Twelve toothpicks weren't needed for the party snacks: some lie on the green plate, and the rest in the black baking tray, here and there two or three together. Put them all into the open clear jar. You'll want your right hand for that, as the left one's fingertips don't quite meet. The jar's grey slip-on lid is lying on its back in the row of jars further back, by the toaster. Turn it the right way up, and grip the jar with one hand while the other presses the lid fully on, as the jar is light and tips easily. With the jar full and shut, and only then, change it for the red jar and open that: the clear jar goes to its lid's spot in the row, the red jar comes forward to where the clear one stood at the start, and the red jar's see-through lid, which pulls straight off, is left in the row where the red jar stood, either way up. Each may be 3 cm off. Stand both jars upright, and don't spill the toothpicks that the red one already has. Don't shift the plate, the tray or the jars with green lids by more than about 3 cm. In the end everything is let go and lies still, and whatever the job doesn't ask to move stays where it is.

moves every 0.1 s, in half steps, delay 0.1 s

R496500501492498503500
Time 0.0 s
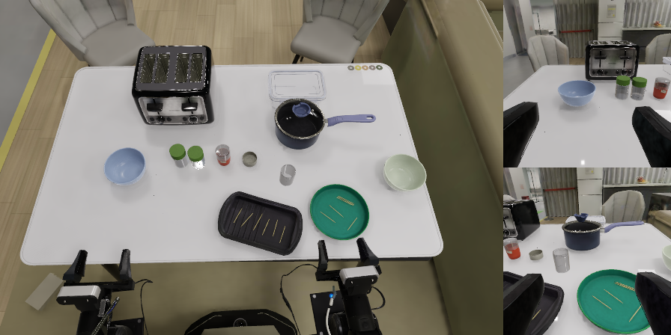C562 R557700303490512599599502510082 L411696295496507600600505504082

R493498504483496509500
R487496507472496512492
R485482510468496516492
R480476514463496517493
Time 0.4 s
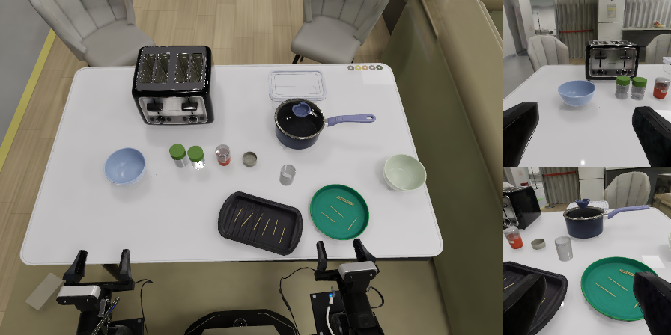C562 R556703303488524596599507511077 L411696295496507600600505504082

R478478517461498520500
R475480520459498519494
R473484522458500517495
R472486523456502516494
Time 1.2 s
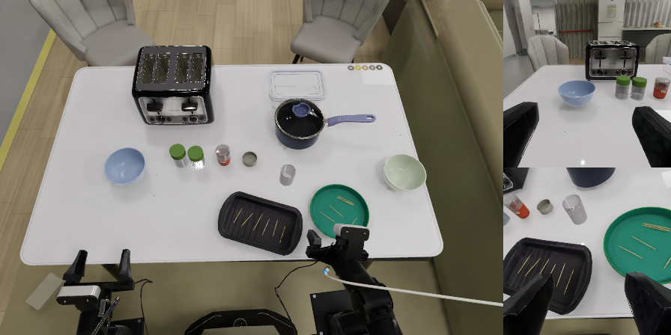C562 R547703308479565573595530501062 L411696295496507600600505504082

R471504527453508502495
R469510526453510499494
R471514524453510499500
R469520523453510496494
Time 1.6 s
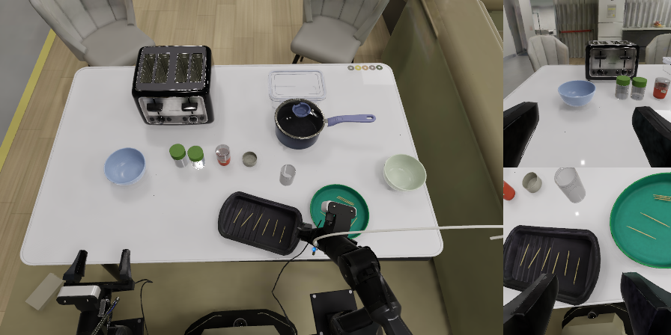C562 R541706312480582553594531488054 L411696295496507600600505504082

R468524522453510493500
R463530517452510492500
R463536515453512491500
R466546512455512486500
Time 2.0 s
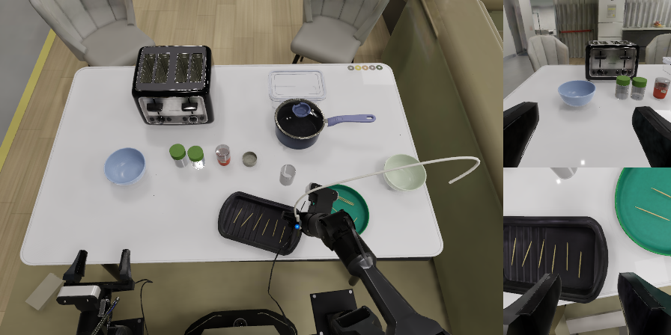C562 R535713317486594530594523475049 L411696295496507600600505504082

R468552507457512486500
R482530499470508490500
R491526494479506490500
R494522492482504490500
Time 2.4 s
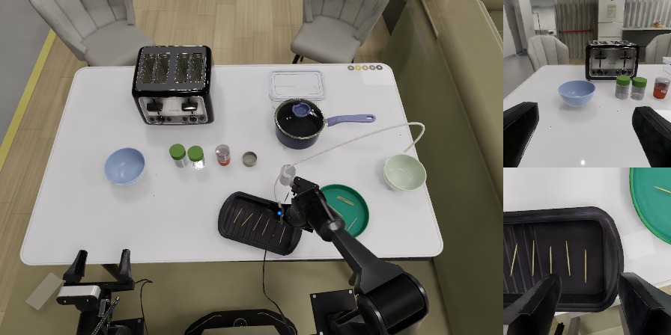C562 R529723320492599512593512466049 L411696295496507600600505504082

R494522492482504490500
R497514492484502493500
R501506490489502494500
R504500490493500496500
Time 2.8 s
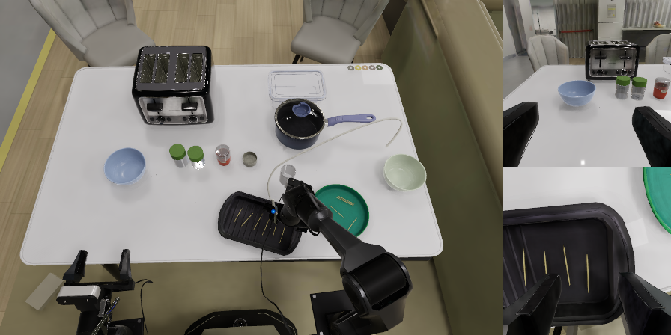C562 R527731321496600504593505463049 L411696295496507600600505504082

R503496491496500496500
R504494490
R506494489494500497500
R507494487494500497500
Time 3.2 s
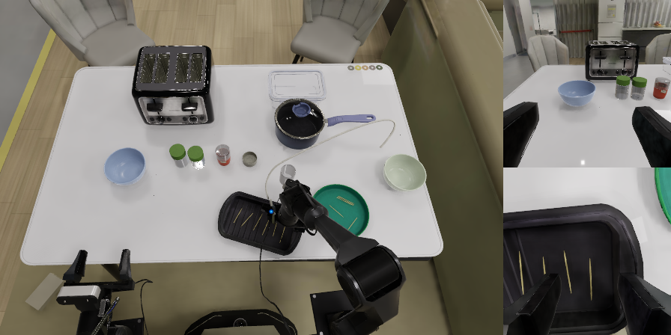C562 R526734322496600503593505463049 L411696295496507600600505504082

R508494486493500496500
R508488486493498496500
R508482483494498497500
R508480483496500496500
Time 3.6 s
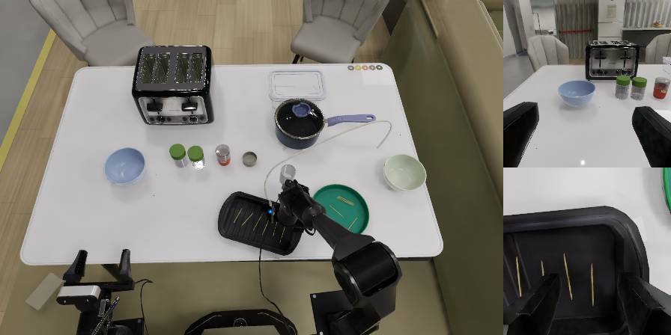C562 R526736322496600502593504462049 L411696295496507600600505504082

R508480483496498496500
R510480484494500497500
R510480484494498497500
R508482486
R507482487
R504484493
R503488497
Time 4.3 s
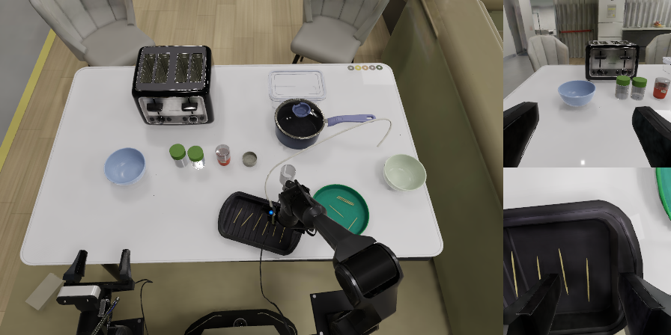C562 R527735320497600500593502462049 L411696295496507600600505504082

R500494500
hold
hold
hold
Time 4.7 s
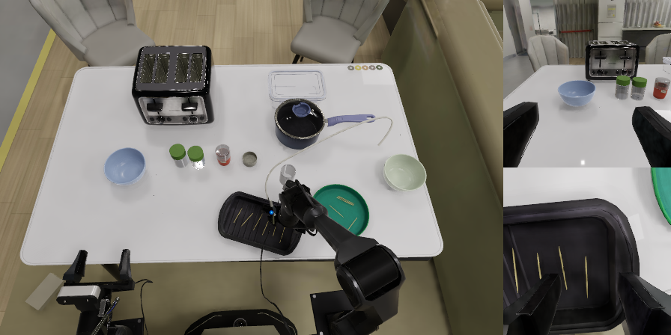C562 R527734320497600500593502463049 L411696295496507600600505504082

R485504510500494500491
R468508519501488499491
R470510516500490500495
R486520506497494497500
R497528500
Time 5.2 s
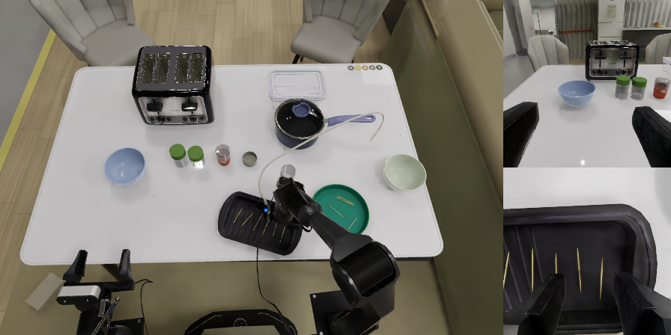C562 R523734323497600502594504467040 L411696295496507600600505504082

R501532499
R501536501
R506534500
R510532496
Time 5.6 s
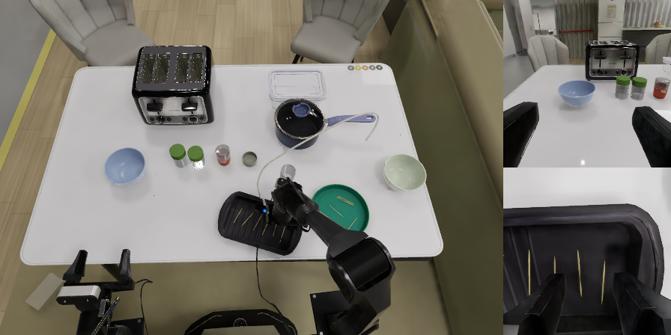C562 R522736323497600500595503468040 L411696295496507600600505504082

R510528493
R508528494
R507530496
R506532497
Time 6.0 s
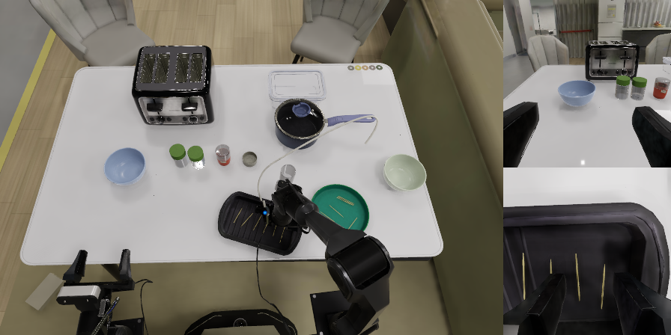C562 R523738322497600500595503468040 L411696295496507600600505504082

R506532497
R506528497
R507524496
R507520496
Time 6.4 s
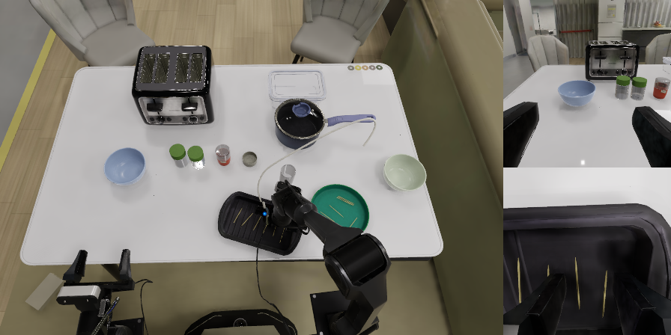C562 R523741322497600500595503468040 L411696295496507600600505504082

R507516496
R507516496
R507516496
R507516496499498499460
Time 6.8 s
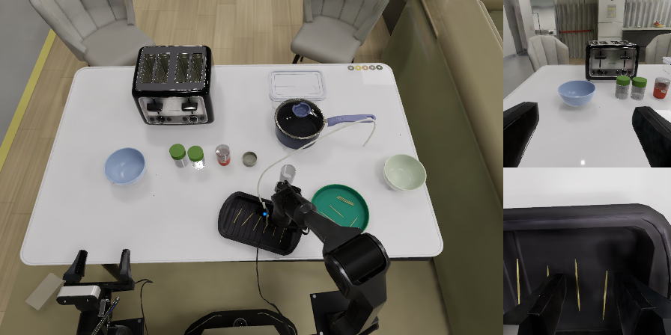C562 R523742322497600500595503468040 L411696295496507600600505504082

R506512497499498499460
R506510497499500499475
R503510497500500500495
R503508497
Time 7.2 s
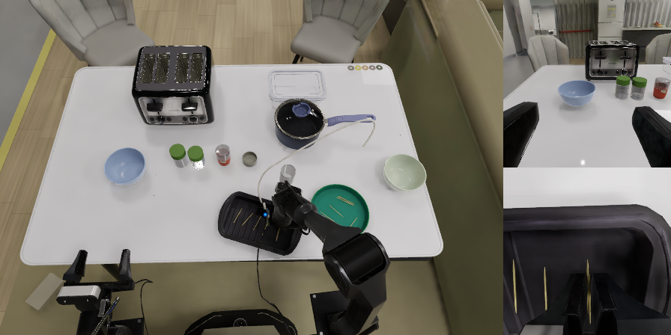C562 R523742322498600500595503468003 L411696295496507600600505504082

R503508497
R503508497
R503508497
R503508497
R503508497
R503508497
R503508497
R503508497
R503508497
R503508497
R503508497
R503508497
R503508497
R503508497
R503508497
R503508497
R503508497
R503508497
R503508497
R503508497
R503508497
R503500497
R501492499
R501484499
R503474497
R501456504511490506498
R503440508524482510498
R503432517533476512498
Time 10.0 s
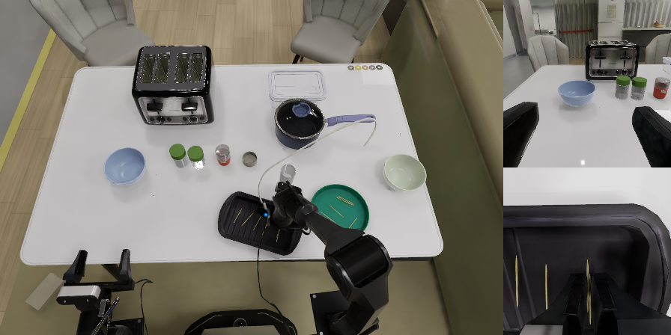C562 R523741322497600501595503470003 L411696295496507600600505504082

R503434523537474514498
R506436534541474512498
R508438538544476512498
R509442545547478509498
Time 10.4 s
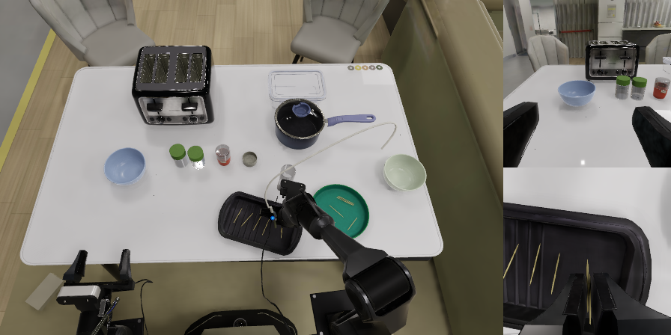C562 R525731324488598519598514487003 L411696295496507600600505504082

R509442551548480508498
R511444558548482505498
R512444562550482504498
R511446566551482502498
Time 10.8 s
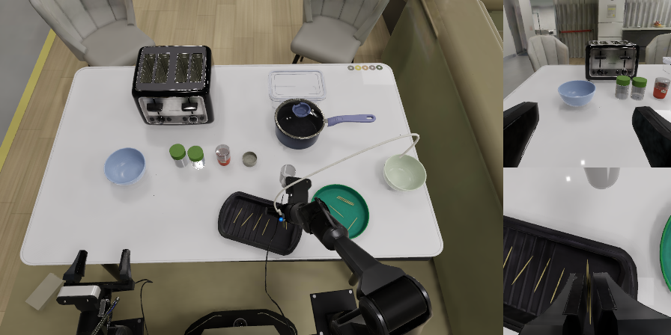C562 R527726329483592535598519499003 L411696295496507600600505504082

R511448569554482502498
R511448572557484499498
R512448573557486499498
R505452558544492501498
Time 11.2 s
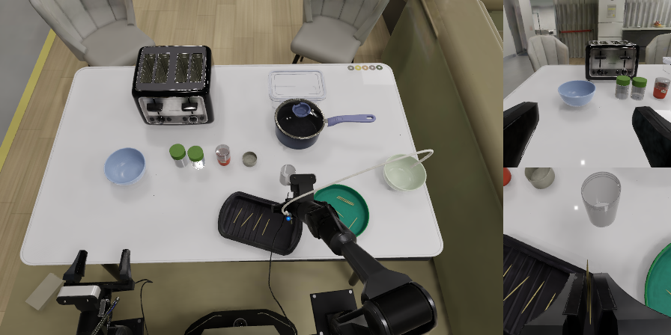C562 R531722338479582554598515515003 L411696295496507600600505504082

R503452557542492500498
R503456554540494500498
R502458555540494500498
R501462548534496500498
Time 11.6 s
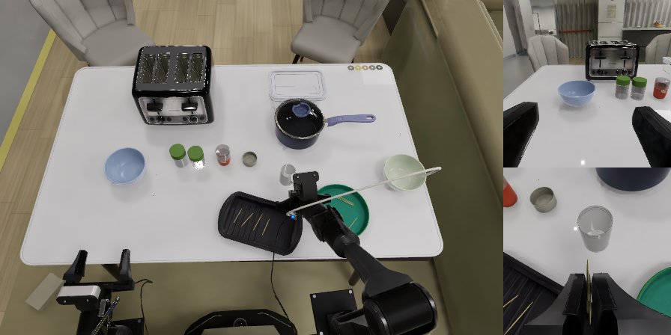C562 R533720343478574564597511521003 L411696295496507600600505504082

R499464544533496498498
R500464542533500501498
R505464544533500501498
R505462544533500501498
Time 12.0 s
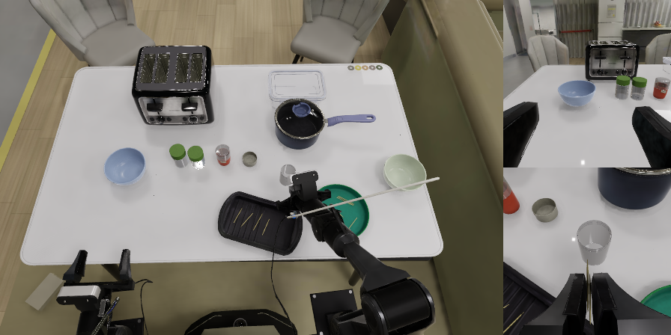C562 R533720347477567571596505527003 L411696295496507600600505504082

R505460544533500501498
R500460540530498501498
R500460534525500503498
R497462528521500504498
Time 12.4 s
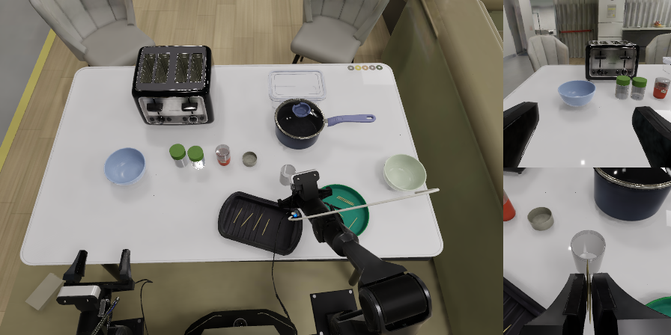C562 R535719350478562575596501528003 L411696295496507600600505504082

R497462525518500504498
R497462525518502504498
R497462525517502505498
R497466523516502507498
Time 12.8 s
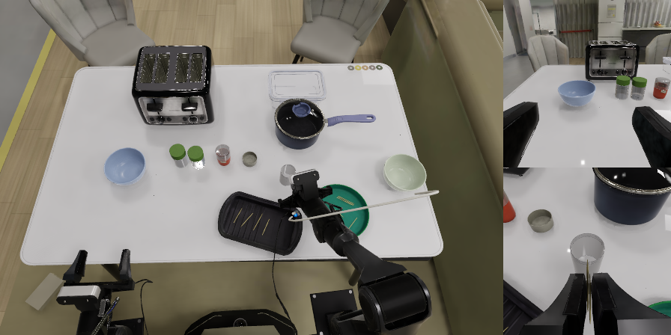C562 R535719351477561576596500529003 L411696295496507600600505504082

R496472518511502506498
R497480514509502503498
R497486509
R499494504
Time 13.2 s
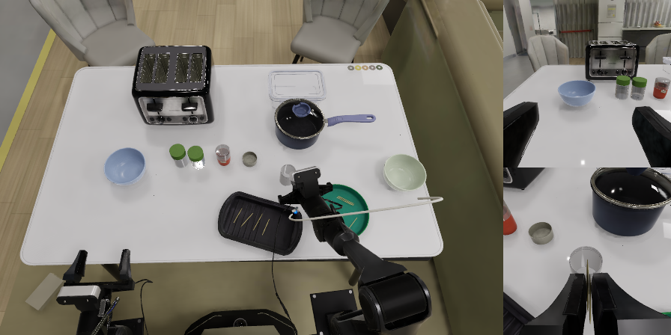C562 R535716353477556580596500528003 L411696295496507600600505504082

hold
hold
hold
R492490517504498501498
R485482536509498503498
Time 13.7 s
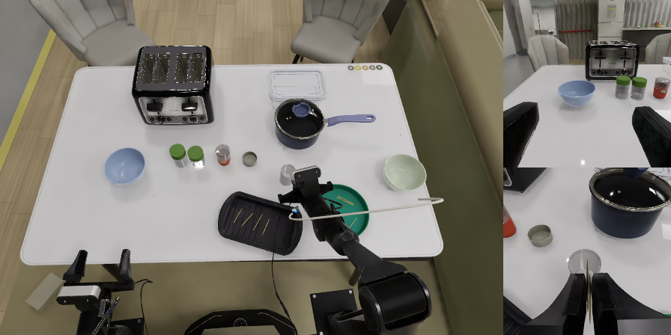C562 R535715354477555580596499527003 L411696295496507600600505504082

R479476558510500504498
R475476568511498503498
R479486561511498503498
R484496548513498504498
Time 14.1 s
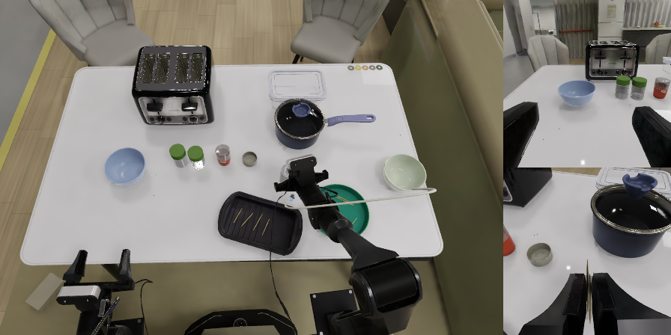C562 R532712362476551583596499528003 L411696295496507600600505504082

R490512527509500503498
R494520511506498503498
R497528500
R499534493
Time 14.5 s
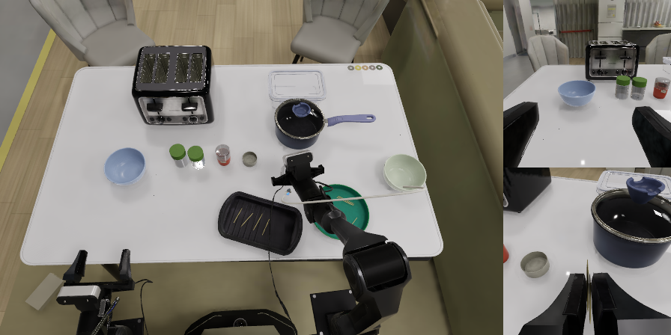C562 R530716369476547585596499528003 L411696295496507600600505504082

R500538486
R501536484
R500520486
R498506490
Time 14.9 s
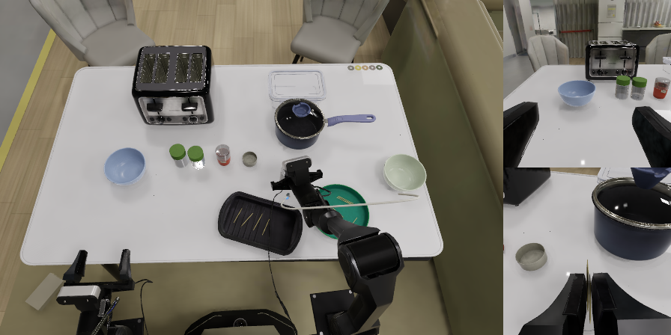C562 R530722368476547585596499528003 L411696295496507600600505504082

R497498492
R497496492
R500498492500500500514
R500498492500500500511
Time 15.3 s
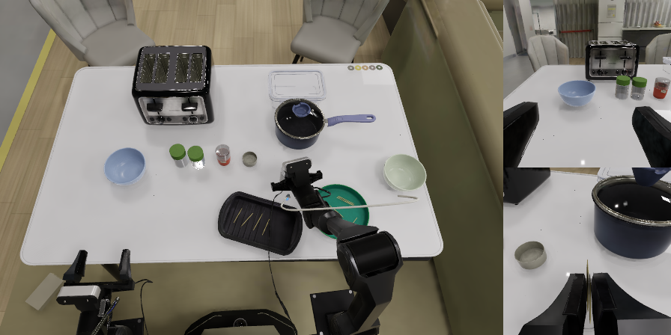C562 R530723368476546585596499528003 L411696295496507600600505504082

R500496494501500501506
R499494496
R499492499
R499494499
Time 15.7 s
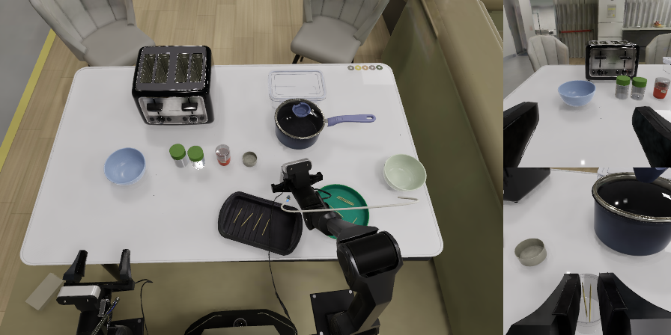C562 R531724367476547585596499528013 L411696295496507600600505504082

R500494500
R500496500
R499484496486504506500
R497472492472508512500
